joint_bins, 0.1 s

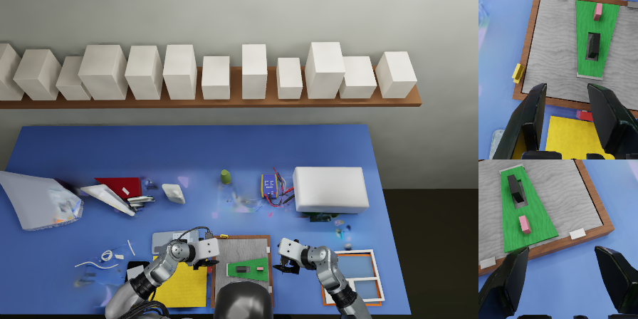R joints -29 -51 10 -28 16 50 67, 238 -96 75, 14 69 -72, 96 -26 -7, 62. L joints -42 80 -21 -33 -46 48 -51, 229 102 106, 12 -63 -76, -98 -17 -1, 37. Camera 49 15 1095, 46 2 -89, 4 -100 -1

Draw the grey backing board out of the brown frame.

147 133 108 149 135 95 143 235 106 99 116 123 121 159 146 112
